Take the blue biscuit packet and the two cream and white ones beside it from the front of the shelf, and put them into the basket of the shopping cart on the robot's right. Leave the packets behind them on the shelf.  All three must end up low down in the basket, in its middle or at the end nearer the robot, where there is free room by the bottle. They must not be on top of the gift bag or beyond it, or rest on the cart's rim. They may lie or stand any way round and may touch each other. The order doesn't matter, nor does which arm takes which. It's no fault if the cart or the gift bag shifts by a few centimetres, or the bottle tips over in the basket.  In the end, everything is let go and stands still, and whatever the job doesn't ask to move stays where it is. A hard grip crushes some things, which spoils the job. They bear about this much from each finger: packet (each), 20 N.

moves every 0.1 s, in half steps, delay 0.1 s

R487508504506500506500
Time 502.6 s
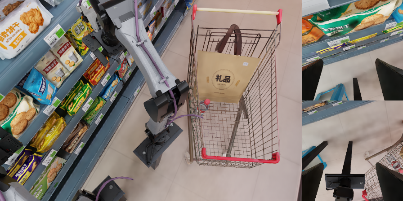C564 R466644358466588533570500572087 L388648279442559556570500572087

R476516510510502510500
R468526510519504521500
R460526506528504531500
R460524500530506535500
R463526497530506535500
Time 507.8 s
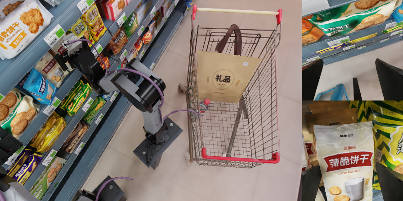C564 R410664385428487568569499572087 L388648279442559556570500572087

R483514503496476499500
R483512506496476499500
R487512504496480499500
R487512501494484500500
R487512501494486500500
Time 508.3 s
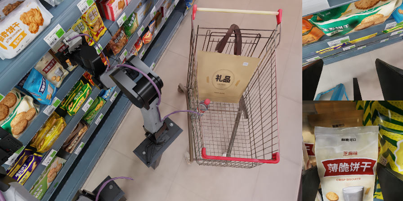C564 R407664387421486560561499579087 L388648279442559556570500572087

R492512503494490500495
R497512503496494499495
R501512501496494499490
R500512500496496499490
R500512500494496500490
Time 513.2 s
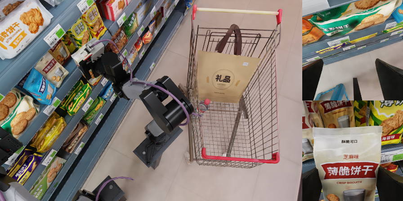C564 R434671374423507563563507577076 L388648279442559556570500572087

R592414501521528501500
R593418505521530501500
R596420508523530500500
R598422509523530500500
R595426509521528498500
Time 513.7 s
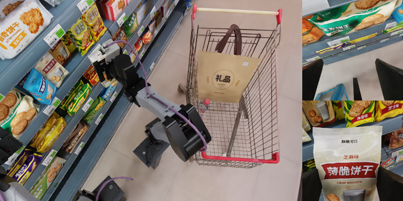C564 R453671372436517575576507564076 L388648279442559556570500572087

R595430509521528498500
R592434509520526497500
R592438509520526494500
R591440508520524494500
R589438506520522494500
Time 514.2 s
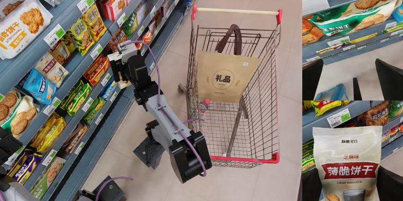C564 R472674372453527584588507547076 L388648279442559556570500572087

R586440504520522494500
R582442502518518493500
R579442502518516493500
R578442501518514490500
R574440500518514490500
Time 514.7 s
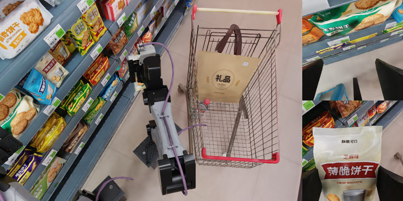C564 R492679372473537589596507526076 L388648279442559556570500572087

R574438500520512489500
R575434501521512487500
R576434499520510486500
R575432498521510484500
R574430500521508481500
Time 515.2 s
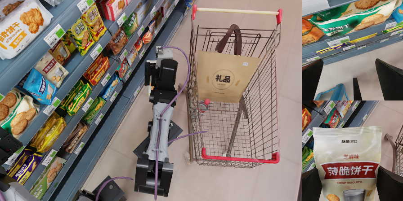C564 R510685368490547588599509506076 L388648279442559556570500572087

R574428500520508480500
R575430498518508479500
R578438498517508477500
R581442498514508477500
R581444498513506476500
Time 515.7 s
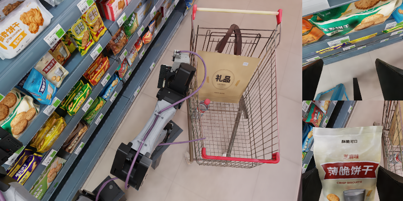C564 R526688363504554584599510488076 L388648279442559556570500572087

R583446498511506474500
R586446498510506473500
R588448499510508473500
R592450501508508472500
R596452499505510472500
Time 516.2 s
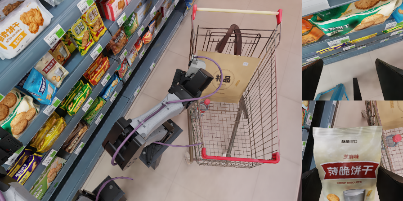C564 R540694357515562577595511472076 L388648279442559556570500572087

R602450499505510472500
R605454499504510470500
R610454499503512469500
R612456498501512470500
R617460495498514470500
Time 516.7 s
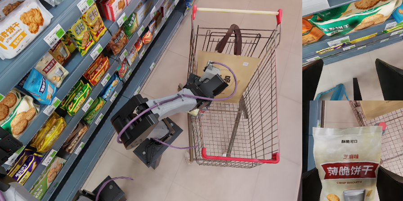C564 R555700352523569568590512458076 L388648279442559556570500572087

R619464494497516472500
R620466492496516470500
R622468491496516473500
R624470491494518475500
R624472491494518475500
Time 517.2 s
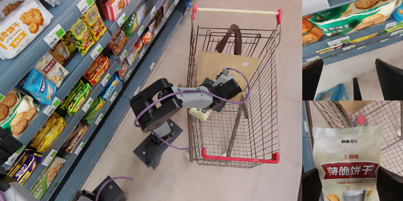C564 R570707348530576557582510443076 L388648279442559556570500572087

R624478491493518476500
R624480491491520477500
R624484491490520479500
R622488491490522479500
R622492491490522479500
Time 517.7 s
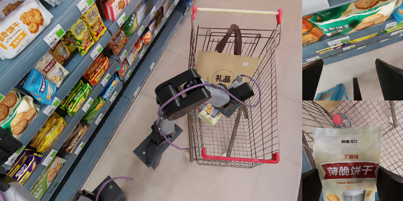C564 R584717344534583544572507431076 L388648279442559556570500572087

R620494489490522479500
R619500491491524480500
R616506491490524482500
R612510492490524482500
R607514494491524483500
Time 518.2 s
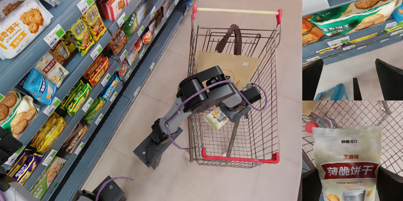C564 R595730340534589529559503420076 L388648279442559556570500572087

R603518495491524483500
R602520496490524485500
R596524499490524485500
R592528501491524483500
R588530502493524484500
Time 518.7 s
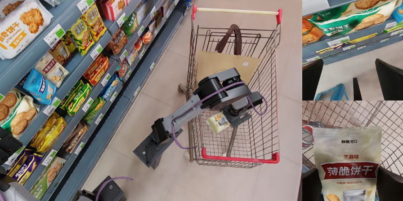C564 R602747338531594515545499411076 L388648279442559556570500572087

R583532507491524486500
R581534509491524486500
R578536509493524487500
R574538511494524486500
R568542514494524486500
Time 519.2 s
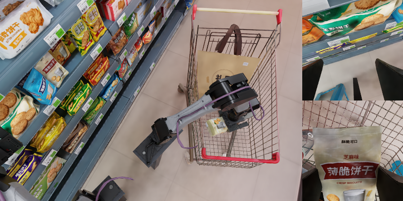C564 R605764336526597502527494404076 L388648279442559556570500572087

R567542515494524486500
R568544519497522483500
R567544521497522480500
R565546519497522477500
R567546521497518477500
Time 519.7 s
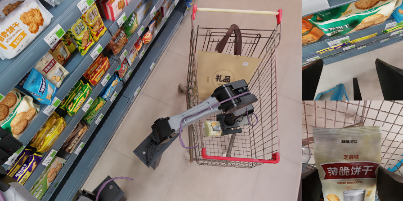C564 R604782335522597492510489401076 L388648279442559556570500572087

R567546521500514477500
R569546521501510476500
R568518522501504476500
R568514522500498477500
R572510526500496477500
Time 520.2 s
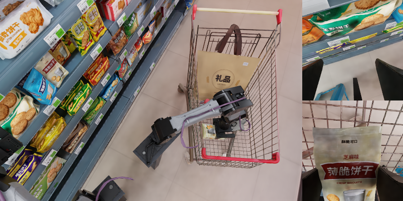C564 R602797334521597487499487401076 L388648279442559556570500572087

R575514526503494477500
R567510524501492479500
R567504524501492479500
R569496524501492479500
R574488525503492477500
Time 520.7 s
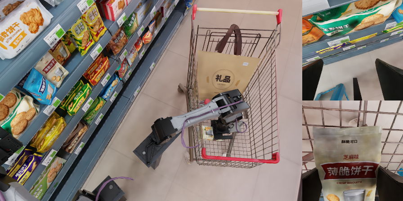C564 R602805334521597487499487401076 L388648279442559556570500572087

R575484526503492477500
R574484525503492477500
R571488525503492480500
R565492522501492482500
R562492522501492482500
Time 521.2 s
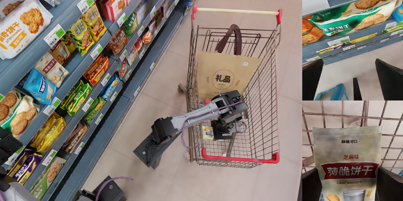C564 R604807335522597487499487401076 L388648279442559556570500572087

R561492521501492482500
R560490519501492482500
R558490518503492483500
R555490518503492483500
R555490518503492483500
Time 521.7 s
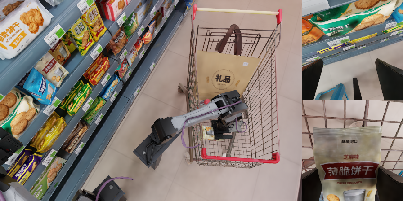C564 R604807335523596487499487401076 L388648279442559556570500572087

R555490518503492483500
R555490518503492483500
R555490518503492483500
R555490518503492483514
R555490518503492483511
R555490518503492483507
R560482519503492483500
R560474519503494483500
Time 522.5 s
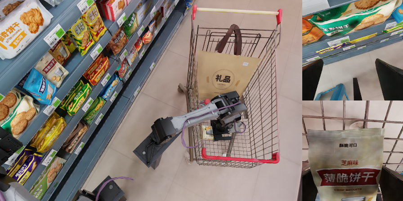C564 R606809336526596488499488401086 L388648279442559556570500572087

R541480512500494489500
R523484506500496494500
R517486506
R511480506
R509472506
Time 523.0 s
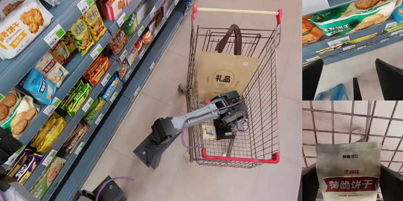C564 R609808337529595488501488401086 L388648279442559556570500572087

R503456508
R499440510
R497418514
R496402513
R499376513503492491500
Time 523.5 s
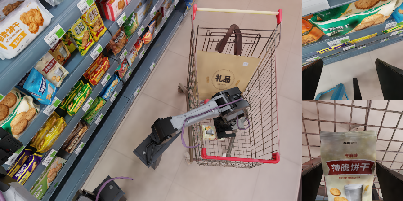C564 R607798337529595488503487401086 L388648279442559556570500572087

R501358510503486489500
R506346508506474483500
R510344507508466480500
R501346504510460482500
R492352500511456486500
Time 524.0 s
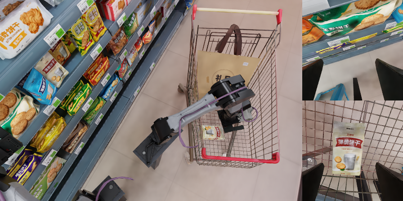C564 R609767339542591496516489402086 L388648279442559556570500572087

R476356502514454486500
R467358499515452484500
R446366503517452486500
R431374513518452484500
R412386523520452486500
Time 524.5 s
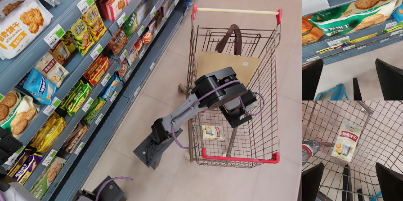C564 R602737338552584516541492409086 L388648279442559556570500572087

R401394532521452487500
R394400539523452489500
R386406547524452490500
R382410552527452490500
R380416553527452490500
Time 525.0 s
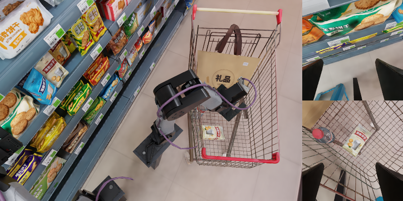C564 R584713344555573540564495423086 L388648279442559556570500572087

R377420553525454491500
R374422553523454494500
R374426550523454494500
R376428549524456496500
R373434549523456497500
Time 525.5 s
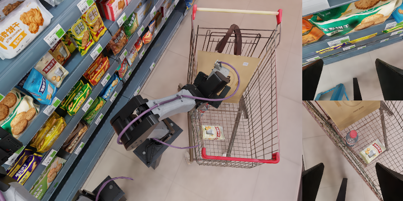C564 R561693353547560565583496445086 L388648279442559556570500572087

R372436548523456500500
R376440543523460503500
R380436542521464504500
R397440536520470506500
R415444529518478504500
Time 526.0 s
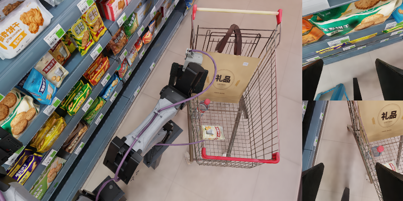C564 R535679363525547585596496474086 L388648279442559556570500572087

R427452523514484506500
R425460519513484507500
R427458517514486506500
R429458515514486506500
R429460515514488506500
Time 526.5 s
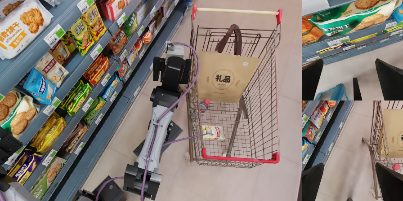C564 R517671367508539592600497492086 L388648279442559556570500572087

R428460513514488506500
R429462512514488506500
R431466508516490507500
R428470505516490507500
R428476502514488508500
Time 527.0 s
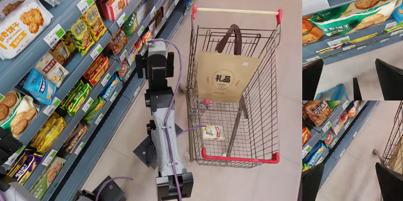C564 R499664369492529595600497509086 L388648279442559556570500572087

R431486499511490508500
R428498496510490507500
R426510495506488506500
R429526492503490503500
R428534491501488501500
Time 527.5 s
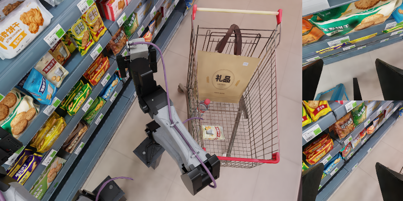C564 R481658368476515596597500525086 L388648279442559556570500572087

R426536489503488503500
R426536489503488503500
R426538486503486500500
R425540485503484500500
R425540485504484499500
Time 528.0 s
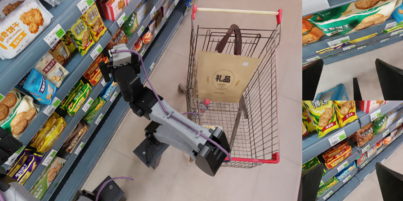C564 R463658365462505592592503538086 L388648279442559556570500572087

R424540484504482496500
R424542484503482494500
R422540482504480496500
R419540482506480497500
R419540482506478494500
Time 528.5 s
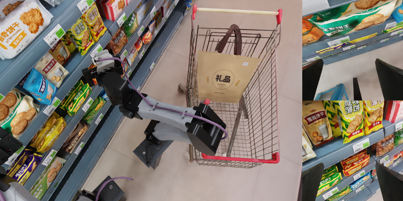C564 R444660362449496586586504551086 L388648279442559556570500572087

R419542479506476494500
R416536479507474496500
R414534477507472496500
R414532474506474494500
R418518475504478499500
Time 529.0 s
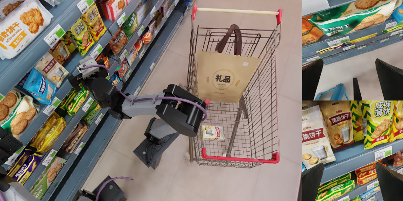C564 R429665359439491579579501561086 L388648279442559556570500572087

R428506479504482501500
R440500483504486501500
R450504485503486500500
R462502488503488500500
R466502489500490500500
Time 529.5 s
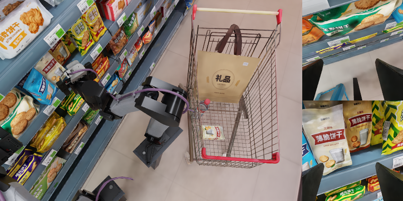C564 R419665357434488574575500566086 L388648279442559556570500572087

R469502489500492500500
R469502489500492500500
R470504490
R472504492
R472504492
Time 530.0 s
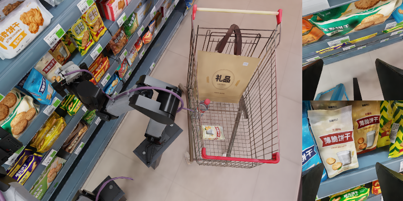C564 R414665355432487572573500568086 L388648279442559556570500572087

R479504493
R484504496
R490502499
R490502499
R491504497
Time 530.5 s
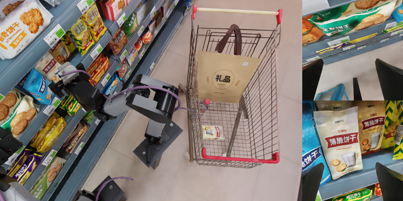C564 R412665355431487572572500569086 L388648279442559556570500572087

R491504497
R493504499
R496502499
hold
hold
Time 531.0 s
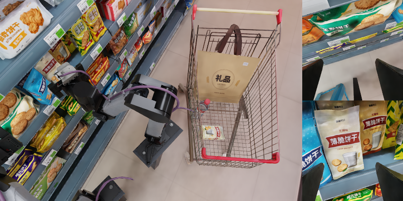C564 R412665355431488571572499569086 L388648279442559556570500572087

hold
R483500511
R469498520501498501500
R470500521503498503500
R475502520
R479502519
R479500519
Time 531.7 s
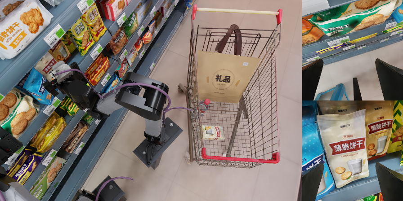C564 R405665357431486571572500570086 L388648279442559556570500572087

R483500517
R489502514
R490502513
R487502513
R486502514
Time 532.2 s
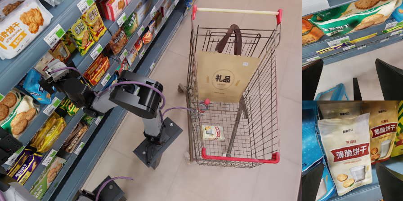C564 R402665359431485571572500570086 L388648279442559556570500572087

R490504513
R496504510
R499504507
R500504508
R500504508
